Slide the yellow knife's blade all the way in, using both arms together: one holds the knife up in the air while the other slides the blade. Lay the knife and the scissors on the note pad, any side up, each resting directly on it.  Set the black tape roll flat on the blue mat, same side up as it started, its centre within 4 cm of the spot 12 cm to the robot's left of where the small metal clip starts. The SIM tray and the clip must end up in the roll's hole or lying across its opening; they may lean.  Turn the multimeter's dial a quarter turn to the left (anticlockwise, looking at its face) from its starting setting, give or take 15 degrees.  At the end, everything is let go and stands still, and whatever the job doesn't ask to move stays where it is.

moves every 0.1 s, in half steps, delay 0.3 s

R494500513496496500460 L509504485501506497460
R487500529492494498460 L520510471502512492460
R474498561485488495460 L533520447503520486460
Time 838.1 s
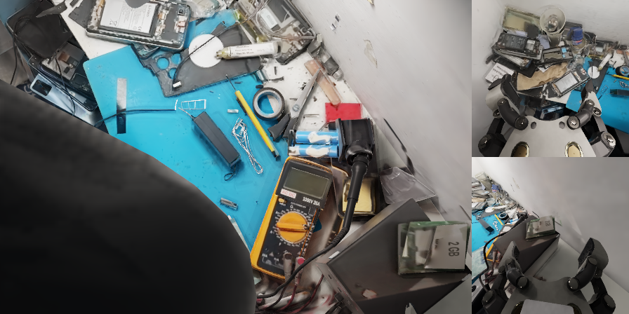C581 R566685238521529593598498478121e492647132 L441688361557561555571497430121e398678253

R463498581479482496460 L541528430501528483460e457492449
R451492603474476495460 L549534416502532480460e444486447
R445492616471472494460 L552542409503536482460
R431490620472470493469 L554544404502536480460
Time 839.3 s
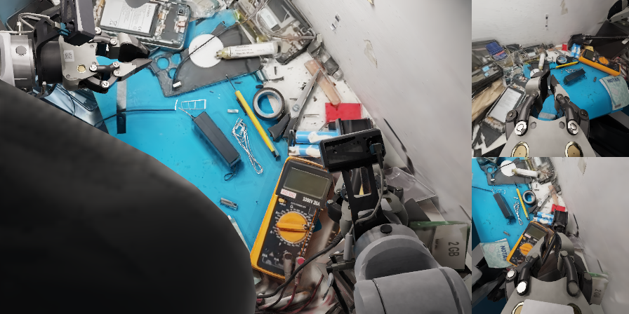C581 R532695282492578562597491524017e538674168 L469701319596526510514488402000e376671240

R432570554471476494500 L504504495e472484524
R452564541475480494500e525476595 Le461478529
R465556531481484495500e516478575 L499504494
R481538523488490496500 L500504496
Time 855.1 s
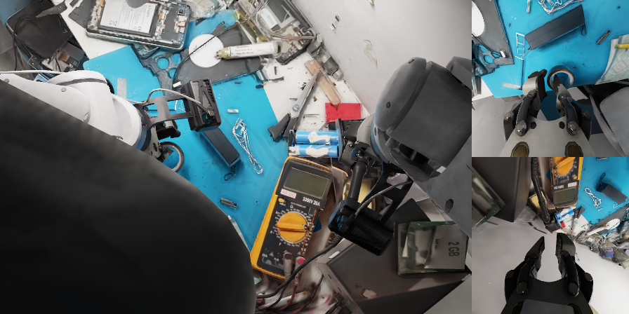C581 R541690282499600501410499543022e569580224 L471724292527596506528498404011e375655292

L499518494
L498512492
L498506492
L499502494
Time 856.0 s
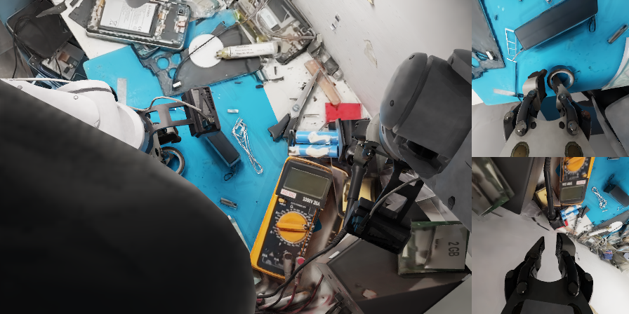C581 R543689282502600500408502539022e567577225 L470730292526596506528498404011e376655292

L499500498500500500514
L499500498500500500511
L500500500500500500508
hold
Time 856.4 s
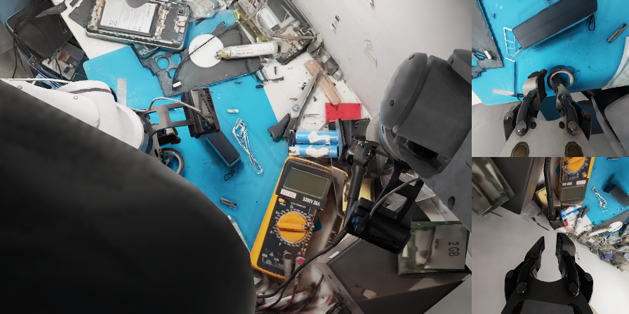C581 R543689282502600500408502539022e567577225 L470731292526596505528498404011e376655292

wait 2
L503488501
L503476501
L506452499500508504500
L510434494501516506500
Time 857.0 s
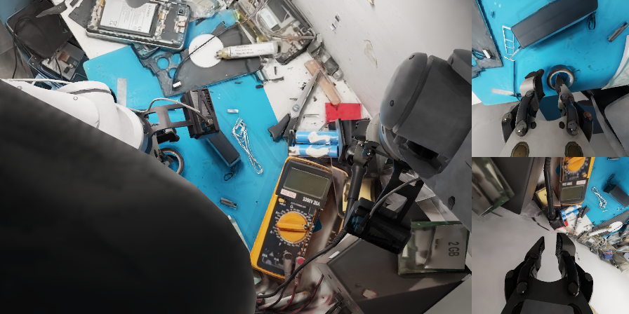C581 R543689282502600500408502539022e567577225 L470730291526597505528498404020e376655293

L535440481502530508500
L547458469501540513500e581492549
L572488449502552518500e625500547
L589512438505562523500
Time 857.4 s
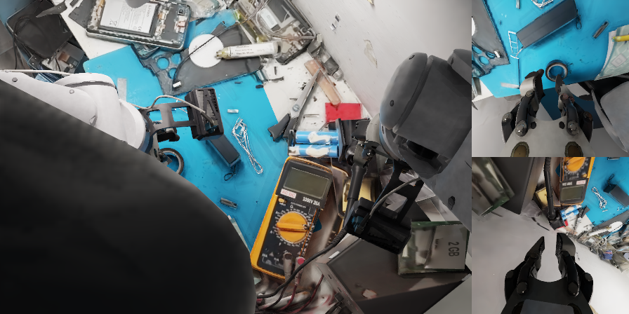C581 R543689282502600500408502539022e567577225 L471721290522598503519499402020e380653296

L584518434503554520500
L571516447503546517500
L548514468504532514500e602466513
L534508479504520510500e573468509
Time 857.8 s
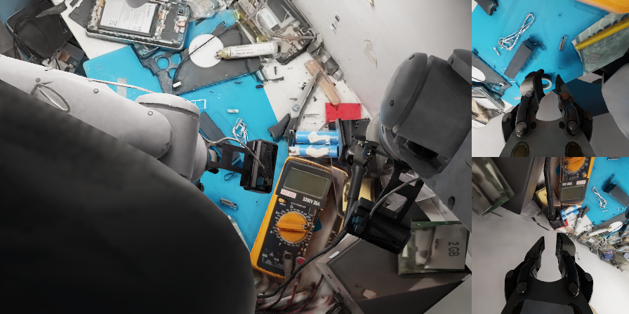C581 R543689282502600500408502539022e567577225 L485720278508600497482499402020e404653303

L516504495502510503500
L506502501
hold
hold
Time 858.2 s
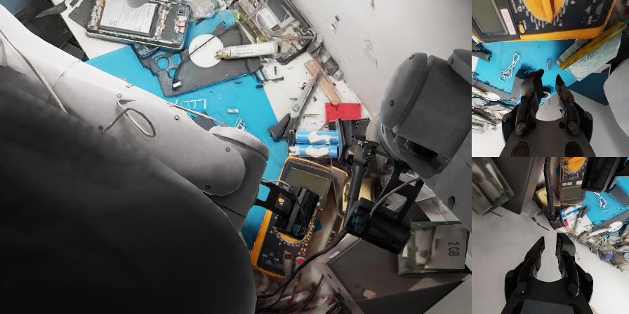C581 R543689282502600500408502539022e567577225 L493722271500600498462498407020e423649305

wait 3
L495500503498500501494
L490502506497500502494
L489516509e498478515
L491530508496500500500e503474517
L490538511
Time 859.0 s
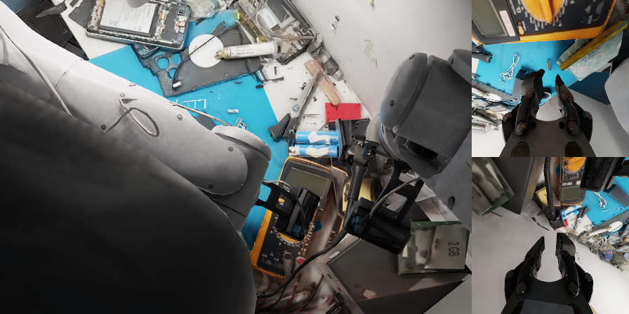C581 R543689282502600500408502539022e567577225 L493722271499600497461497408017e423648306

L495538508
L499530498
L500524496e519484505
L501518497e522476510
